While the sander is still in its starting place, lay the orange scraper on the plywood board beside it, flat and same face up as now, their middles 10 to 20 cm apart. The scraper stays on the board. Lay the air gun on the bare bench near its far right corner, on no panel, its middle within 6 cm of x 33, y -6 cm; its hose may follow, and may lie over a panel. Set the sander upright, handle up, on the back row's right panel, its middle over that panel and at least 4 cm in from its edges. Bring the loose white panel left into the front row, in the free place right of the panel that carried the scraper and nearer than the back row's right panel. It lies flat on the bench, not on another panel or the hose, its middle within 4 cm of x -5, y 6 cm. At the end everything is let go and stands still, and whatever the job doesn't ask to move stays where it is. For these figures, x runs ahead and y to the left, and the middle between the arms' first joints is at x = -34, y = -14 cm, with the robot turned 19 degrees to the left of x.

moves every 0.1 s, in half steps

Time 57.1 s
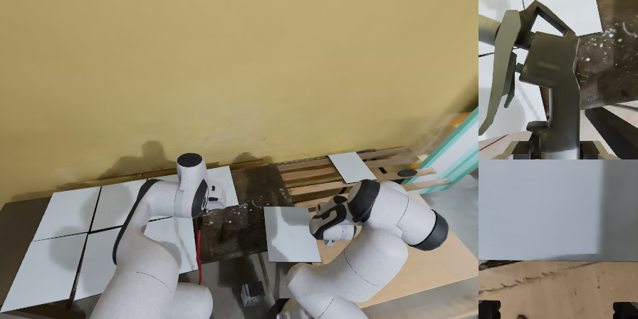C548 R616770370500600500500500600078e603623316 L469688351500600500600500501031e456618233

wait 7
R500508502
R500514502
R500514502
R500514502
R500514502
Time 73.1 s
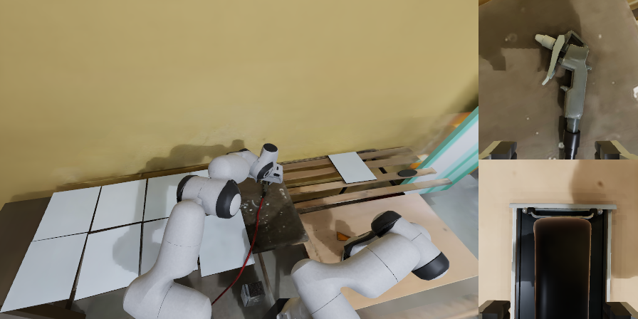C548 R681819344500600499545501589058e640670316 L540751432499600502598502479055e479647343

R513520508500500500460 L346432365495492497500
R513516508500500500460 L344436360495492497500
R511514506500500500470 L346436359495492495500
R511512506500500500470 L350432363495496495500
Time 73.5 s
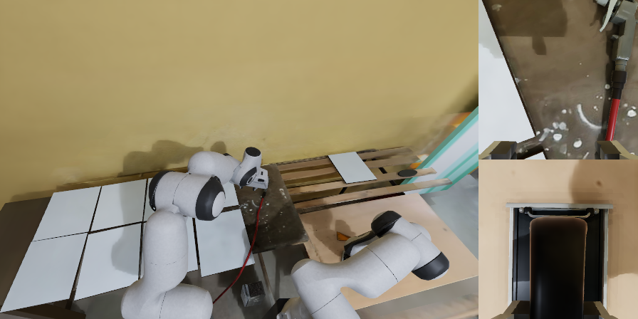C548 R681819344500600499545501589030e640670316 L517742414498600501599502484055e467626329

R511508506500500500470 L353430366497496494500
R511508506 L354430372499496494500
R511508506 L356428376499496494500
R511500506 L357428380
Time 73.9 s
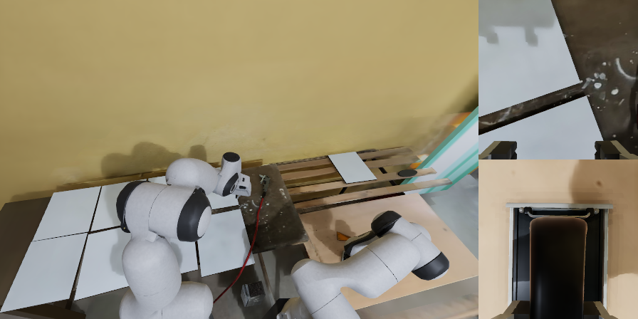C548 R681819344500600499545501590030e640670316 L496735398498600499599502487055e461613311

R511490506 L359426382501498496500
R511470504 L361426383503498495500
R509450505 L362426385503496495500
R505420505 L362424385503496495500
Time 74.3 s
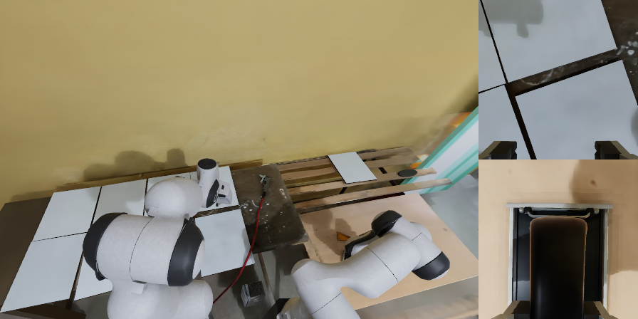C548 R683817345501600500545499590030e640668315 L471725379497600499599503490055e460606284

R496396503 L364422387501498494500
R482368503 L375424395503498491500
R470348502 L389428403503498491500
R455334509 L411436420503500491500
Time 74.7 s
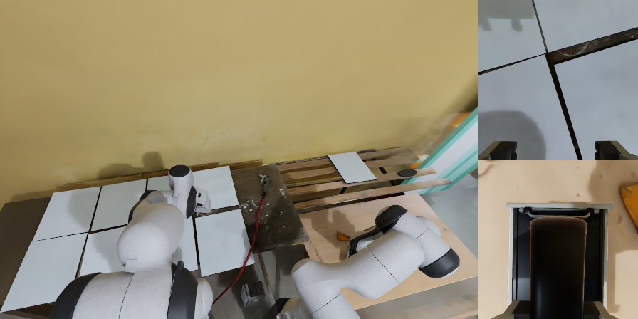C548 R684802347502600500545499589030e636656314 L450717363497600499600503494055e461607261

R445326512 L428446436503502491500
R441338513 L449456457503504493500
R441352511 L464466473501504494500
R446378506 L480474487501506496500
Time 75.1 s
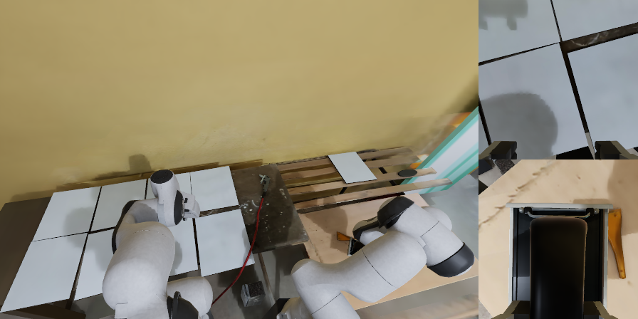C548 R678780350501600500545500589030e627638310 L441712355499600500600501496055e464610249

R454400503 L490480498499506496500
R464428501 L496482503499508496500
R472448500 L497482505499508496500
R480466501 L497482507499508496500
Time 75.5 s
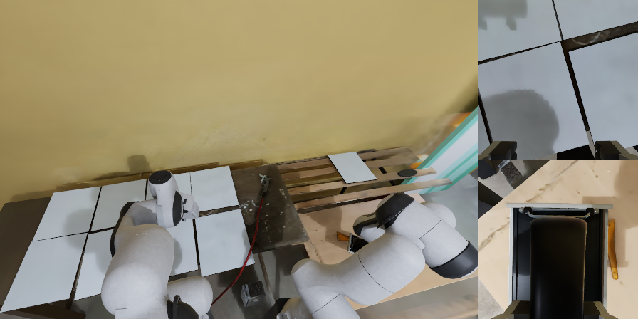C548 R674770351501600499544500590030e620629307 L441712354499600500600501496055e464611248

R486480500 L497482507499506496500
R490486501 L497482507499506496500
R490488501 L499484508
R492488501 L501488508
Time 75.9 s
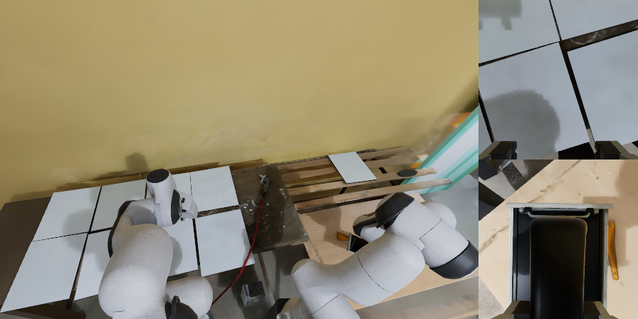C548 R674770350501600499544500590030e620628306 L440711354500600500600500493055e464611248

R492488501 L503494506
R494488501 L505500503
R496488501 L504504501
R498490498 L504504501
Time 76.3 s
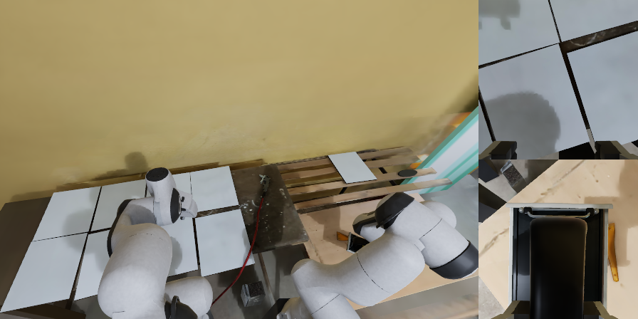C548 R673768351500600499545501589030e619628306 L440709355500600500600500493055e464611247

R500494498 L504504501
L504504501
L504504501
R500504500 L504504501
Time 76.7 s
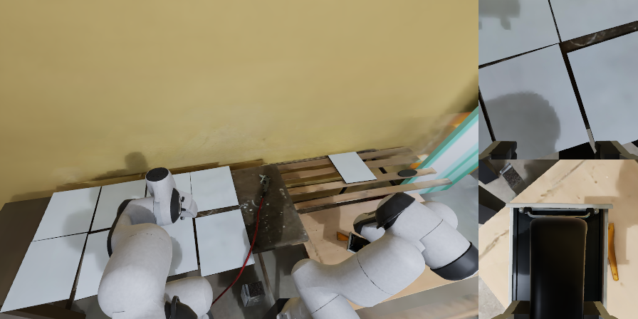C548 R673767350500600499546501589030e618627305 L440709355500600500600500493055e464611247

R500504500 L504504501
R500504502 L504504501
R502504502 L504504501
R502504502 L504504501
R502504502 L502504500
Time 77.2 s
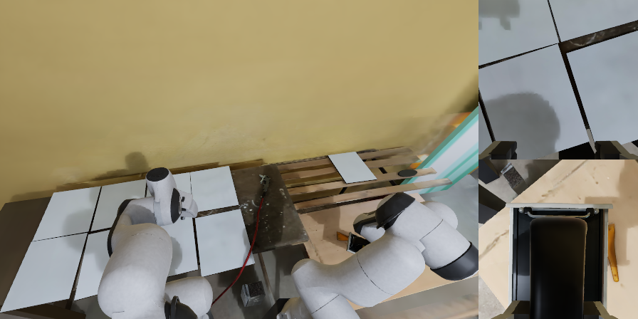C548 R672768350500600499545501589030e618627305 L440709355500600500600500492055e464611247

R502504502 L502504500
R502504502 L500504500
R502504502
R502504502
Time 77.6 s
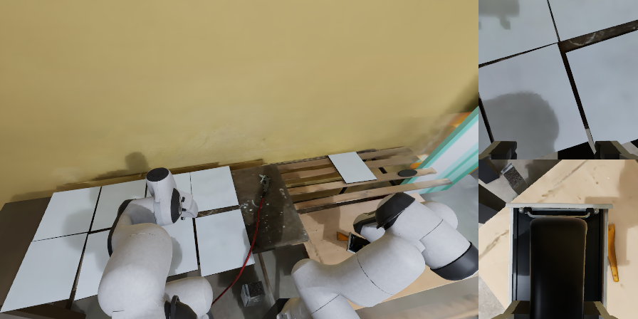C548 R672768350500600499545501589030e618627305 L441710355501600500600499493055e464611248

R502504502
R502504502
R502504502
R502504502
R495496505
R487488508
R470468515500496500490
R455448521
R427418529500492500490
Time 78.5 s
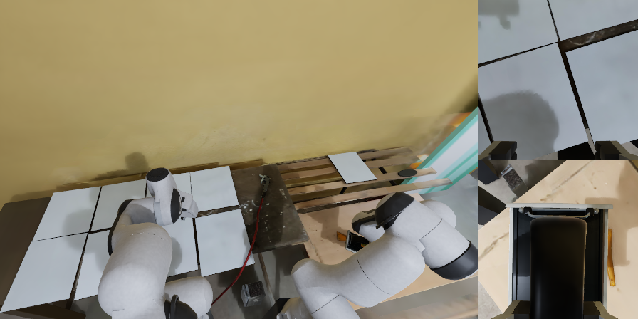C548 R671767353499600500543500590030e618627305 L441710355501600500600499493055e463611248

R407392530498490498490
R380372534498486498490
R360364537496486499490
R340372540495486497490
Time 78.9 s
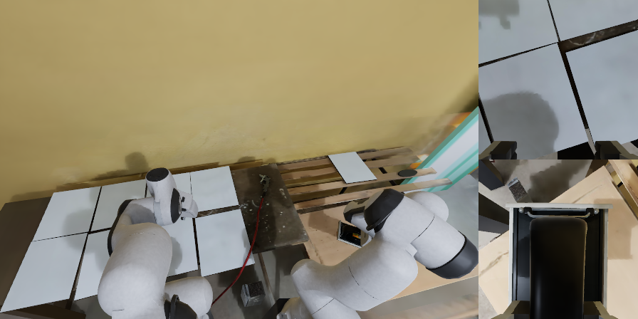C548 R655752362498600501536499593030e604617302 L441710355501600500600499493055e463611248

R332384541495484497490
R326406542495486497490
R325426544497488496490
R325448546497490496490
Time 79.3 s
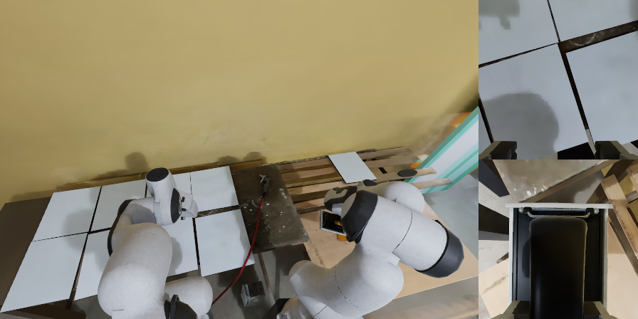C548 R630740372498600501525499597030e587610299 L440710355501600500600499493055e463611248

R326466550497490494490
R328478552497490494490
R330486554497492496490
R332490555497492496490
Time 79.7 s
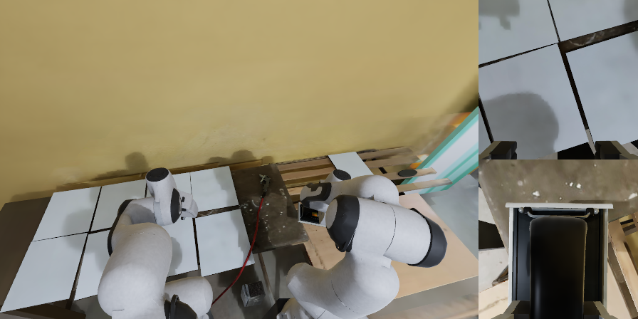C548 R603738382498600501517499598030e578608299 L440710355501600500600499493055e463611248

R335490557497490496490
R337492563497490496490
R339494571497490496490
R340500579497488496490
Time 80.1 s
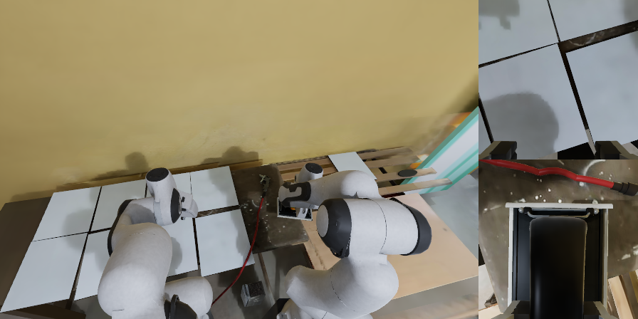C548 R577736390499600501510499600030e574609302 L440710355501600500600499493055e463611248

R339506585495488497490
R337512589496488499490
R336514591496490499490
R336516593496490499490
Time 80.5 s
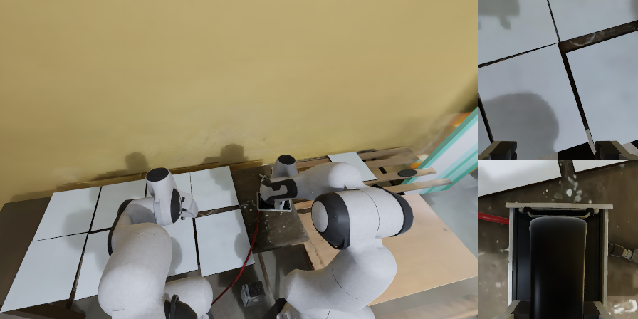C548 R554736399499600501502499600030e573611309 L440710355501600500600499493055e463611248

R336516593496490499490
R336514593497488496490
R336514595497488496490
R337514597497490494490
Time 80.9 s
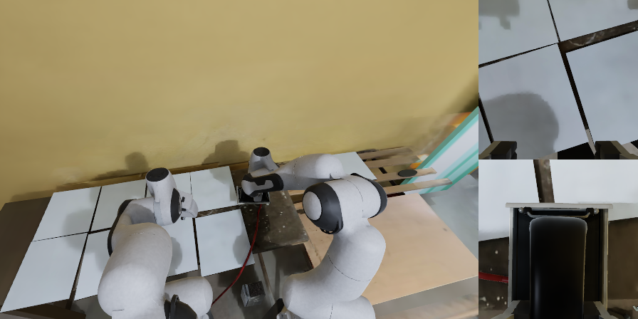C548 R528737410497600500493500600030e571618322 L440710355501600500600499493055e463611248

R339516599499490494490
R341518601499490494490
R343520600501490492490
R351526599501492492490
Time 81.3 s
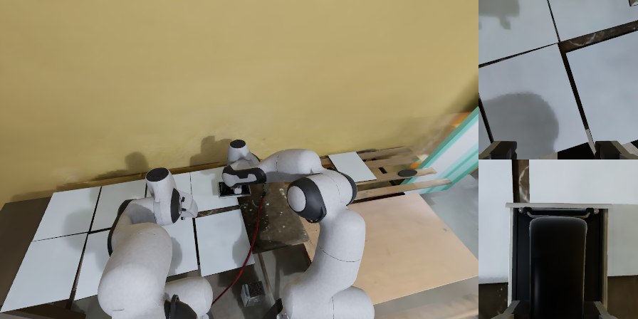C548 R499737421496600499483501599030e563631336 L440710355501600500600499493055e463611248

R359530596503494491490
R381550586503496491490
R403566579503496491490
R437582564503500491490
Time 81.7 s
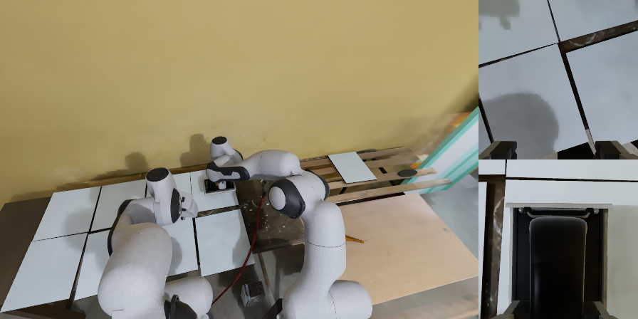C548 R479742430496600498477501597030e553645345 L440710355501600500600499493055e463611248

R462588554505504491490
R484578543504504489490
R495564535504506489490
R500544528507506491490
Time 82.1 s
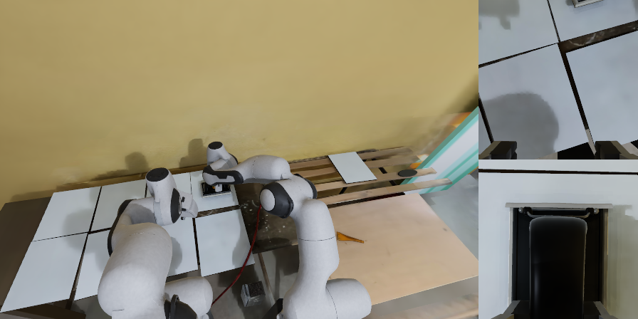C548 R476754433496600496477503597030e548655349 L440710355501600500600499493055e463611248

R502528524507504491490
R503518522509504491490
R503512522509504491490
R503508520509504491490
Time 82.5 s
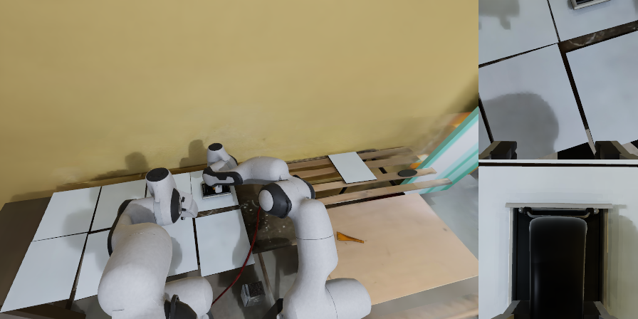C548 R475757433496600496477503597030e547658350 L440710355501600500600499493055e463611248

R503506520509504491490
R503506518509504491490
R503506518509504491490
R503506518509504491490
R500506516507504493490
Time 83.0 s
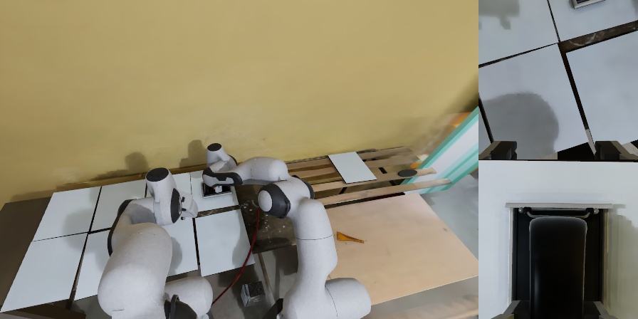C548 R476757435499600498477501597030e546659350 L440710355501600500600499493055e463611248

R499504510503504495490
R499502506
hold
R504498499
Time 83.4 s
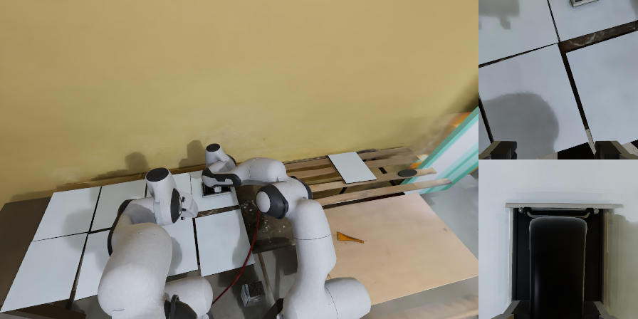C548 R475758436500600500479500598030e545660351 L440710355501600500600499493055e463611248

R504498497
R504498497
R501498496
R502498498
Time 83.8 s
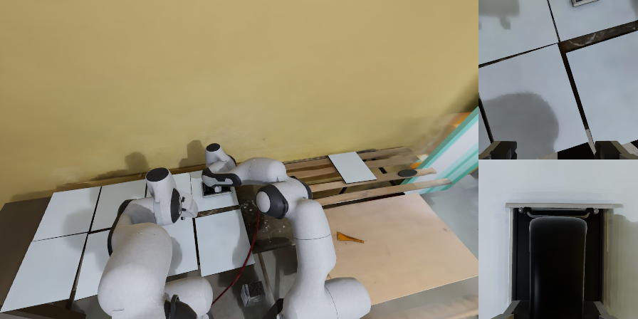C548 R476758436500600499479501598030e545660351 L440710355501600500600499493055e463611248

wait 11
R502498498500500500537
R502498498500500500537
R502498498500500500535
R502500498500500500514
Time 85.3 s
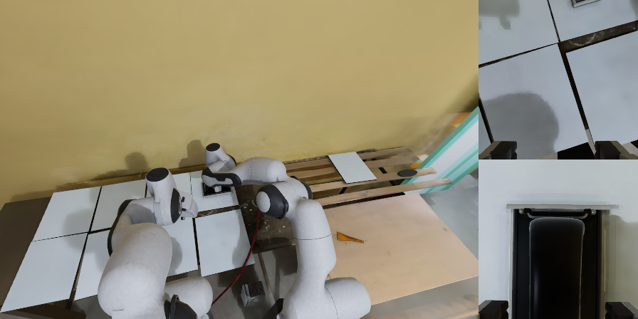C548 R476758436500600500479500598067e545660350 L440710355501600500600499493055e463611248

R501502496
R501504496
R501504496
R501492496
R501480496
R501454496
R501430496
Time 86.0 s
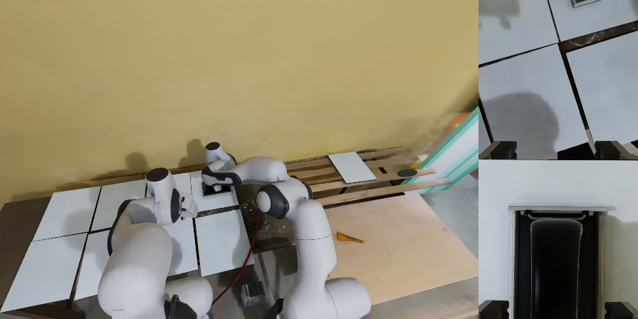C548 R476756436501600500479500598066e545659350 L440710355501600500600499493055e463611248

R516402498
R532384499
R552390498
R564404498
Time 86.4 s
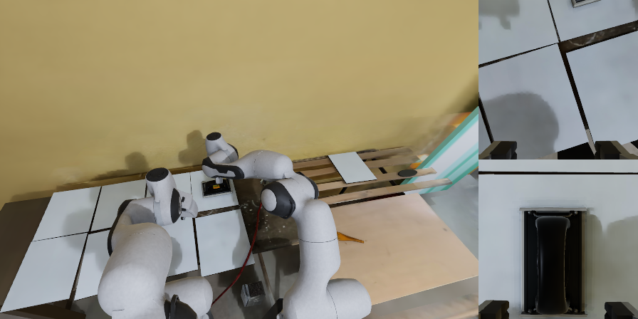C548 R480739438502600501481499598066e549651347 L440710355501600500600499493055e463611248

R560432495497496505500
R547458493495496505500
R525482488495494505500
R508496487495494505500
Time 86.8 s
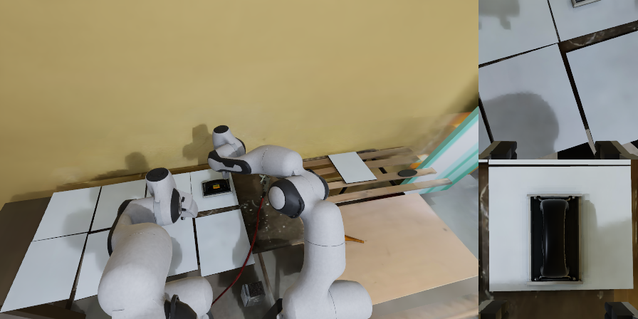C548 R487731439502600501481499598066e553644345 L440710355501600500600499493055e463611248

R496502486497494505500
R494502489497496505500
R495500493497496505500
R495498495497496505500
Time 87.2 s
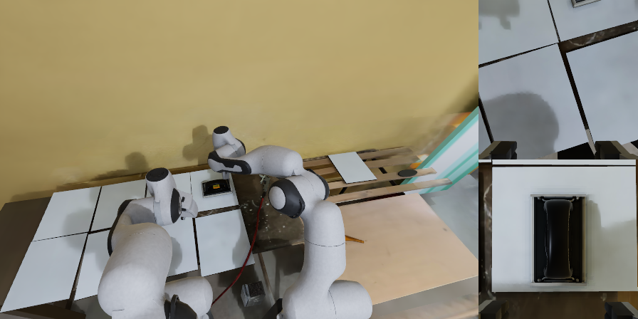C548 R487732438502600500480500598066e553644345 L440710355501600500600499493055e463611248

R497496496
hold
hold
hold
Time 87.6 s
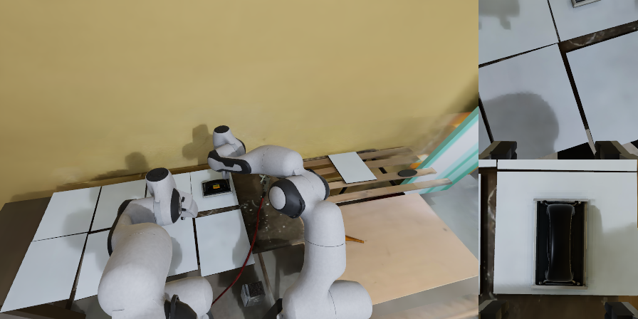C548 R486731438500600499479501598066e554644345 L440710355501600500600499493055e463611248

hold
hold
hold
hold
